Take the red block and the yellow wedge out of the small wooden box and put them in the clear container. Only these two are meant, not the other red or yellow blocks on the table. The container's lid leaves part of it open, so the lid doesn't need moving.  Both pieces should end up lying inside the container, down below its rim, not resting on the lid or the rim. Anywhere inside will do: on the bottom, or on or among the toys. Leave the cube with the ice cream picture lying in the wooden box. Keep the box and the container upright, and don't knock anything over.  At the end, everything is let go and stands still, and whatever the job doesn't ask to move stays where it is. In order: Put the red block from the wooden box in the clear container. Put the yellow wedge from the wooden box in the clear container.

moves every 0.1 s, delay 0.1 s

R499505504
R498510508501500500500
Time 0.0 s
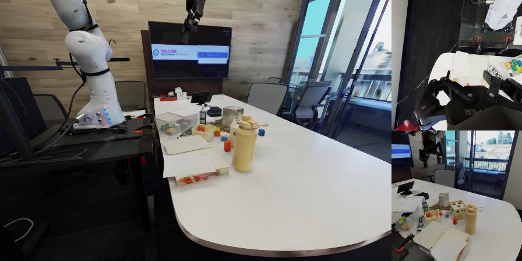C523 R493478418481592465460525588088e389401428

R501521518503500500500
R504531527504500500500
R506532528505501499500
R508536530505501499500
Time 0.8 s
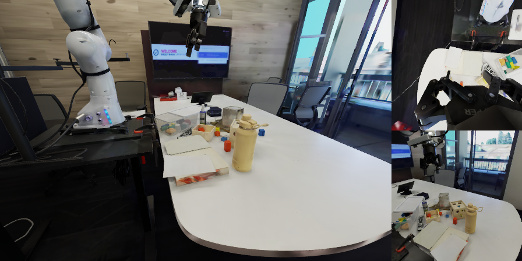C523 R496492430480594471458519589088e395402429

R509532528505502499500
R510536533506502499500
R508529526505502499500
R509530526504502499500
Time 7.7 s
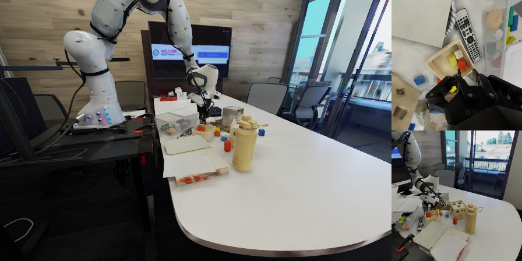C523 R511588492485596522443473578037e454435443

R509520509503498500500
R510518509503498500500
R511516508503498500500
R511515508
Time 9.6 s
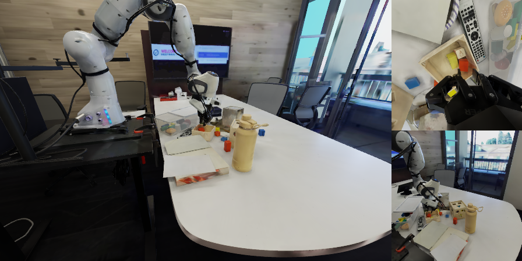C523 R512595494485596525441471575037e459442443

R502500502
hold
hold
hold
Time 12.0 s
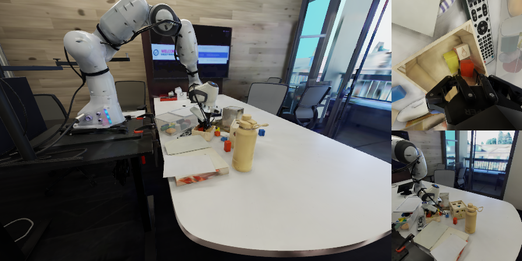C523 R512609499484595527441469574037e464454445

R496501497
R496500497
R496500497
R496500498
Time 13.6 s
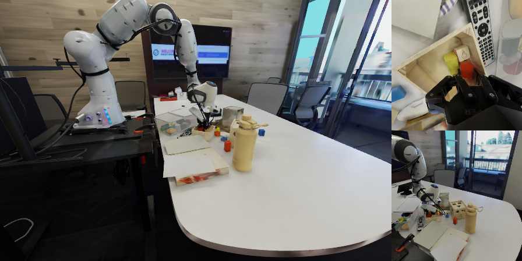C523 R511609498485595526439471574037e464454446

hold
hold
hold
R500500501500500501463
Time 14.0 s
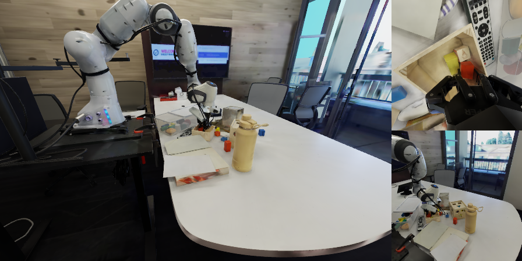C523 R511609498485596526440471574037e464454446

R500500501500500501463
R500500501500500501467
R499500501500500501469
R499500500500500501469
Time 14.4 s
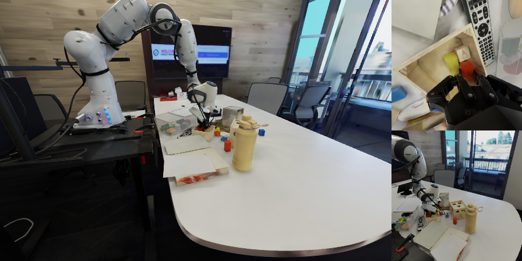C523 R511609498485596526440471574031e464454446

R500500500500500501470
hold
hold
hold
hold
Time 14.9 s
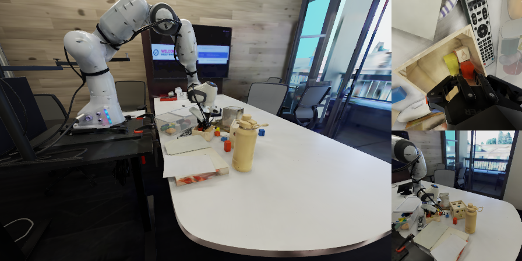C523 R511609498484595526440470574031e464453446

R500494498
R499488496
R500475492
R501464488
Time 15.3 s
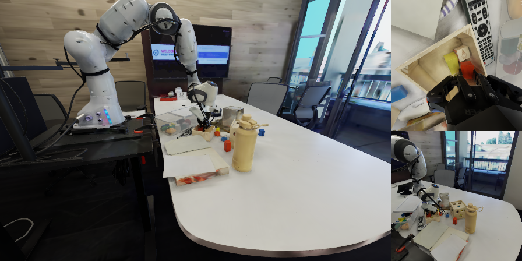C523 R512607498485595525440471574031e463451445

R501455486
R500451485
R497443488
R494438491
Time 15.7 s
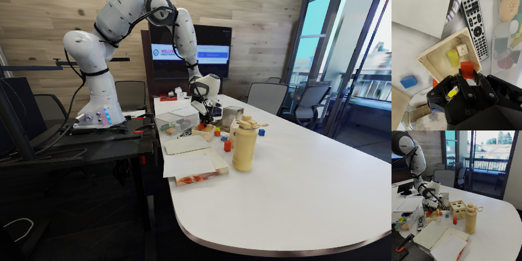C523 R514596495485596525440471574031e460444444

R485431497501500499490
R477425502
R464439507501498498490
R454454510502498498490
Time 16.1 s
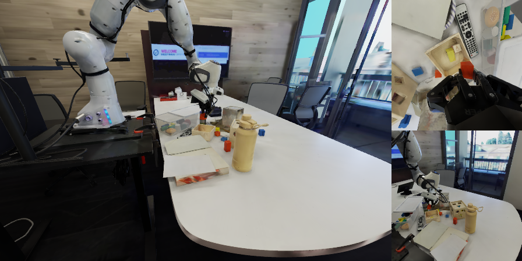C523 R514578495486596524439472574031e451432442

R447469512502497497490
R458483507502499498490
R461491508502499496490
R462496509502499494490
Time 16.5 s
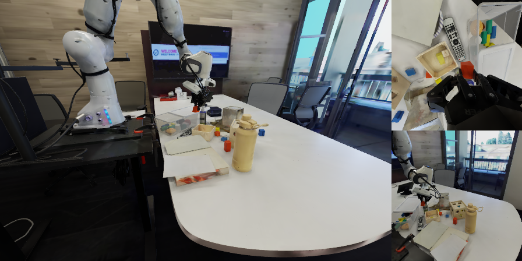C523 R499568499485596524436472572031e441421442

R458498513502498493490
R465498511502498494490
R464496512502498494490
R464495512502498493490
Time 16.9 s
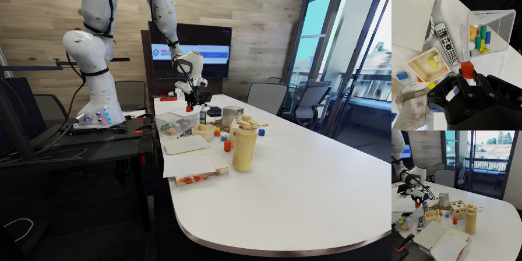C523 R488569502486596524434473570031e437418443

R460495514502497493490
R468495511502498493490
R466495511502497493490
R465495512502497493490
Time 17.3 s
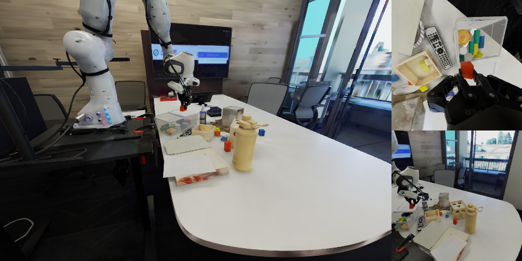C523 R478569506488596524431475568031e433416445

R461495514501497492490
R469495511501497493490
R468495511501498493490
R466495512501498493490
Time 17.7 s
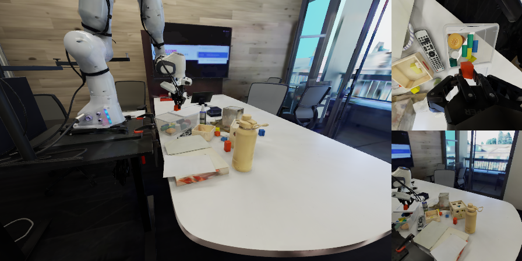C523 R466569510490597524428477565031e430414447

R462495514502498492490
R470495511501499493490
R471503510501499493490
R472511510501499493490
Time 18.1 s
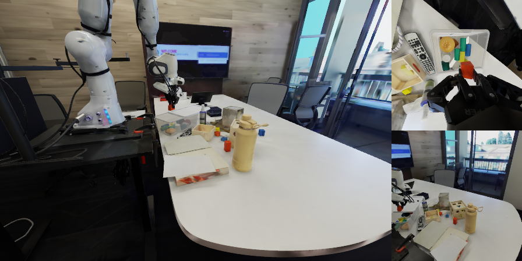C523 R454569515493597524425479563031e427414450

R470518512502498493490
R479531512502499495490
R491542511502500496490
R502541508502501498490
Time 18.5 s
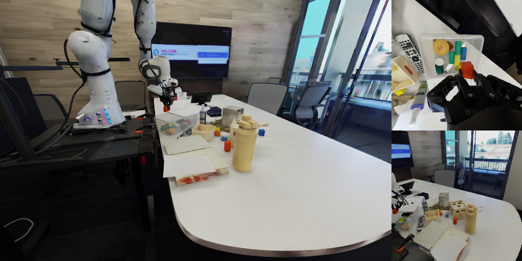C523 R446574517497597524423482561031e428416455

R509545511
R513546514
R513537514502500497490
R511535514502499497490
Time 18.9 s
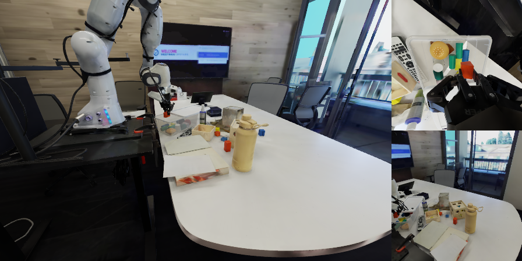C523 R446585518496597524424482563031e437425461

R510532514502499497490
R509528513502498497490
R510525511502498497490
R509520509502498497490
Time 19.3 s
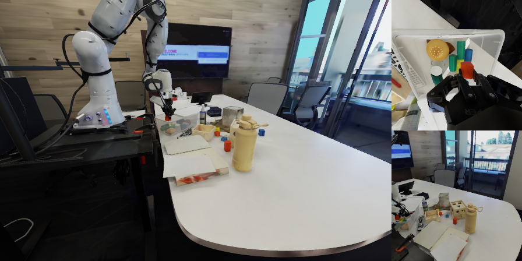C523 R447593520496597524425482563031e443433465

R508517507502498496490
R507515506502498496490
R506514506502498496490
R505513506502498497490
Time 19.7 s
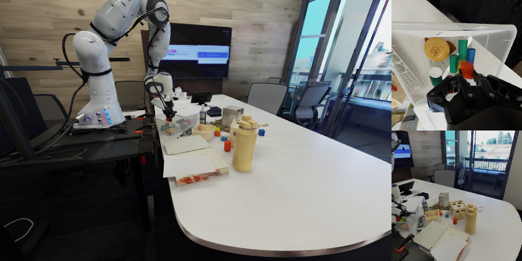C523 R448597521496597524425481563031e446438467

R506510505502498497490
R506507504502498496490
R504505501502499496490
R502503499501499496490
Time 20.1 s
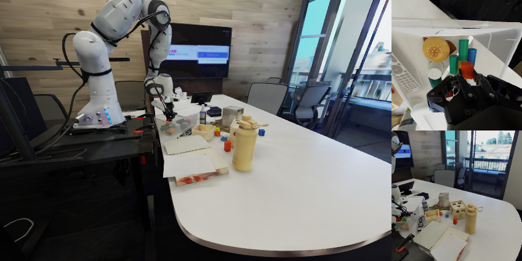C523 R449599521496597524424481563031e447440468

R501503498501498497490
R501502499501498497490
R501502499501498497490
R502501499501498497490
R502501499501498497490
R502501499501498497490
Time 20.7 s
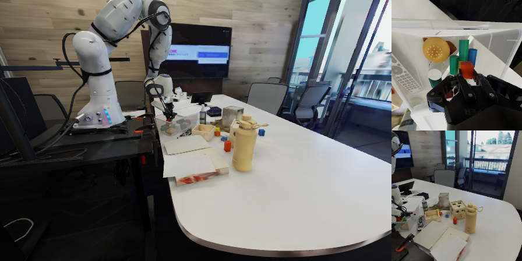C523 R448599521496597524424482563031e447440468

R501502499501499497490
hold
hold
hold
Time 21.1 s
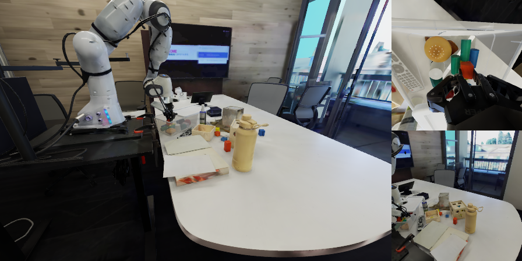C523 R449600520499597525423483562031e448441468

R500499502
R500498502
R500498502
R500498502
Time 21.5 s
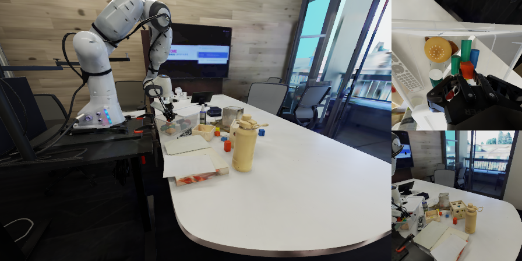C523 R449600520499597525423483562031e448442468

R500498501
hold
hold
hold
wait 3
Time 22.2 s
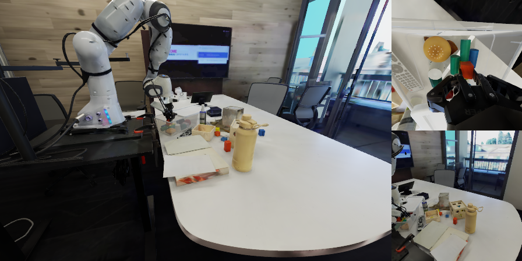C523 R449600521499597525423483562031e448442468

hold
hold
hold
R500499500500500500514
R500499500500500500513
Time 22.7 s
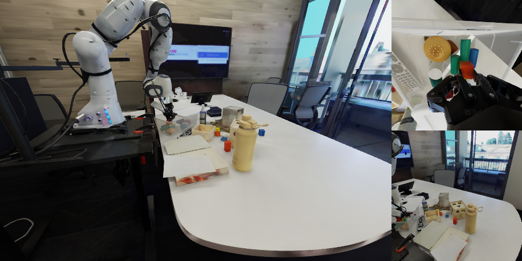C523 R449600521499597525423483562031e448442468

R500500500500500500513
R499500499500500500506
hold
hold
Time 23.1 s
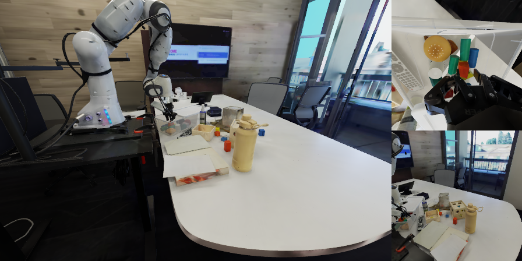C523 R449600521499597525423483562044e448442468

hold
hold
hold
hold
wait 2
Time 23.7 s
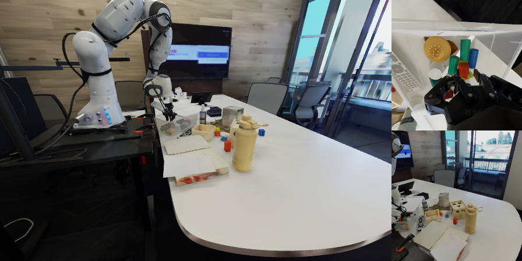C523 R449600521499597525423483562044e448441468

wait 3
R499494498
R497487496
R495469493
R495452491
R500435490
R505425488498500501500
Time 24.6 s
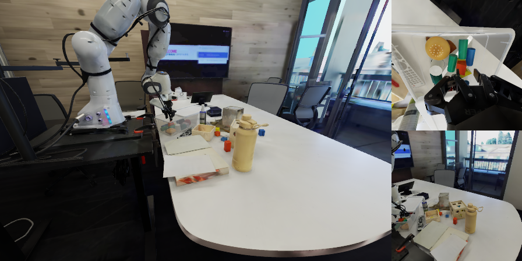C523 R448591520500596527423483561044e444433463

R519437484496499502500
R532453481494499502500
R540468481493499502500
R531482487495499501500
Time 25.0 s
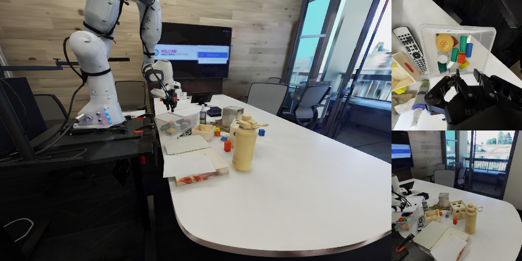C523 R454576517499597525422484561044e433420456

R534491491495498501500
R536497495496497502500
R542499495495496502500
R537499498496497502500
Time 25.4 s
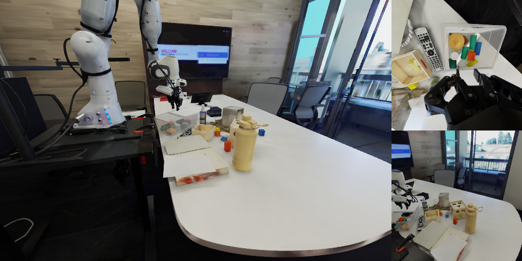C523 R465573512499598520422487562044e429416454

R540500498496496502500
R541501498496496502500
R545502496495496502500
R539504497496496502500
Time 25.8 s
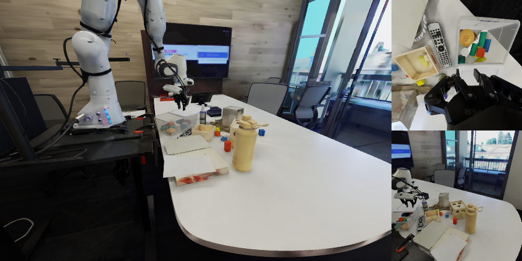C523 R478572508499599516421489561044e430417454

R540505496496496502500
R542507495496496502500
R546507493495496502500
R538507495496496502500
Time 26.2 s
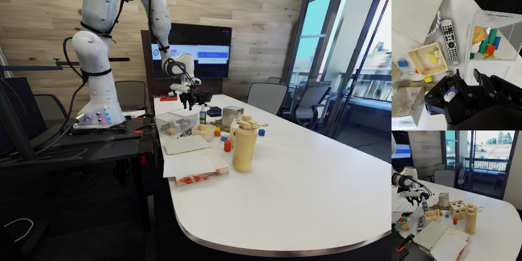C523 R489571504498599513420491560044e433418453

R540507494495496502500
R542507493495495502500
R547506491494495502500
R539506494495496502500
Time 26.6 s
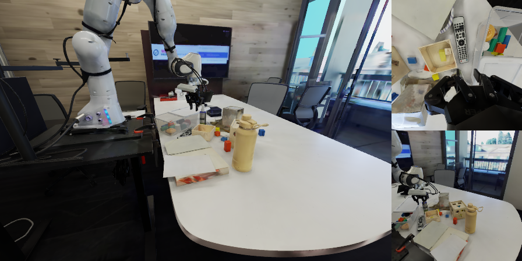C523 R498572501498600509419493559044e436421453

R540510494495496502500
R542513493495496502500
R547516490495495502500
R539514493496496502500
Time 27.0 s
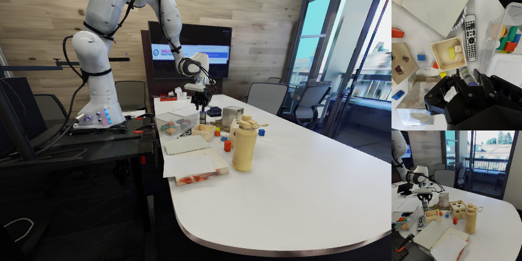C523 R511572497497600505418495557044e441425454

R531527495496496502500
R524538497497497502500
R520547498497497502500
R516540499498497502500
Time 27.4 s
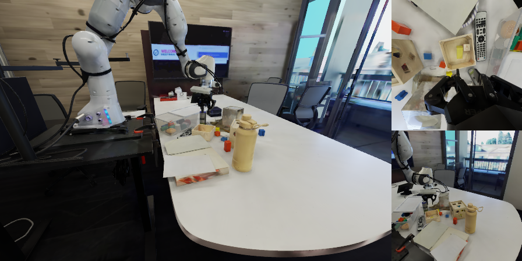C523 R517579495496600503418495557044e446431456

R514538500498497501500
R512534500
R510531500
R508529500
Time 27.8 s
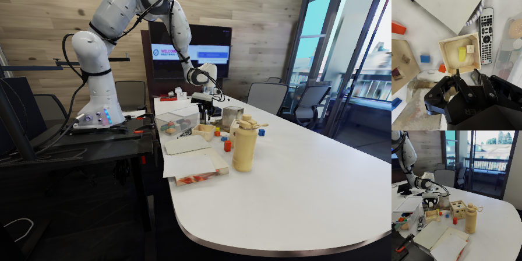C523 R518587494494600501418495556044e451437457

R508525500
R508521500
R509518500
R509517500
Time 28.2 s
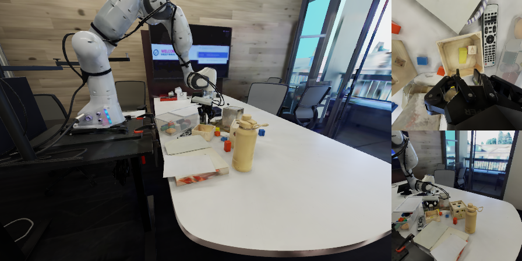C523 R517593494494600501418495556044e453440458

R508515500
R508513500
R508510500
R506508499
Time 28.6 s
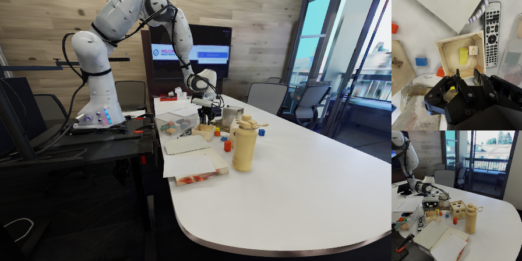C523 R517595494494600501418495556044e454442458

R503507498
R503507498
R502507498
R502507498
R502507498
R503506498
R503506498
R503506498
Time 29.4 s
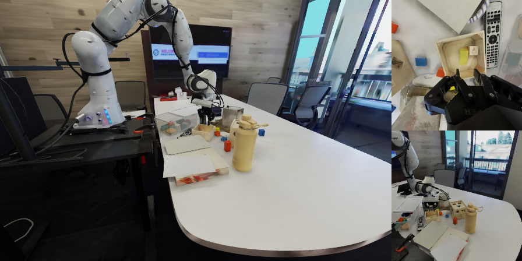C523 R518596493495600501417495556044e454443458

R502504499
R502503501
R502501502
R502500502
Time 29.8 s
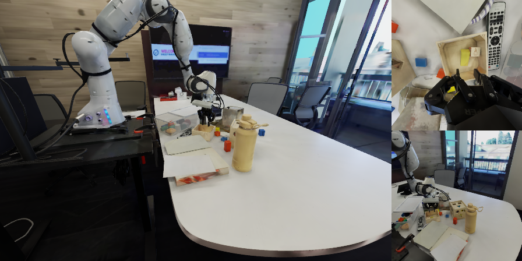C523 R518597493495600501416495555044e454443459

R502499502
R501499502
R501500501
hold
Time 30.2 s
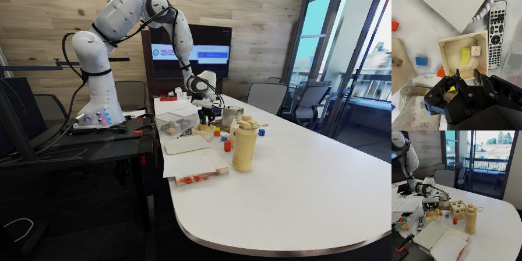C523 R518597493496600501416496554044e454443459

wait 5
R498504499
R497509497
R496515496
R496519495
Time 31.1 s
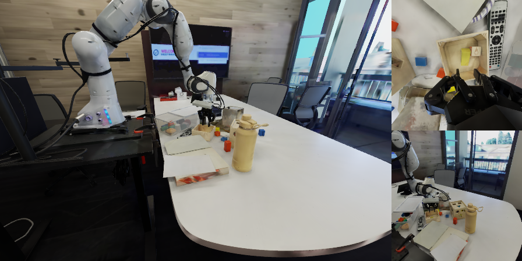C523 R518598493495600500416496554044e455444459

R498521496
R500522496
R501521497
R502520497
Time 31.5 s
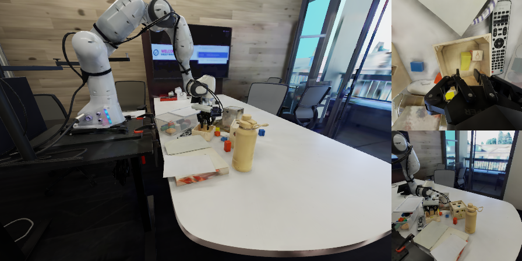C523 R516605491494600500416495555044e457448460

R502519497
R502517497
R503514498
R503512498
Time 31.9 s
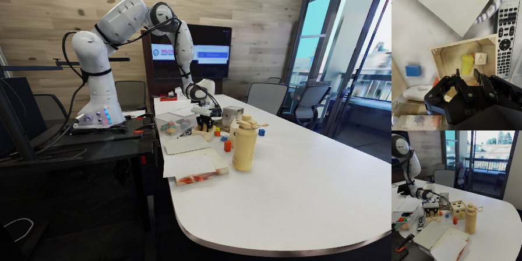C523 R515609490494600499417495555044e458451461

R502510498
R502509498
R502506498
R503504499
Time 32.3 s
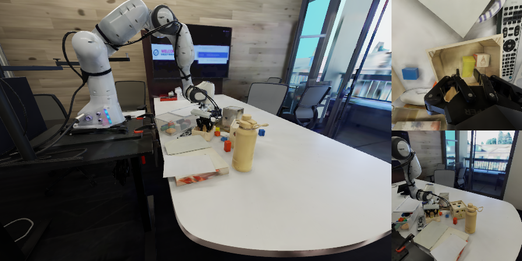C523 R515612490494600499417495555044e459454461

R500502498
R498501497
R497500497
R497500497
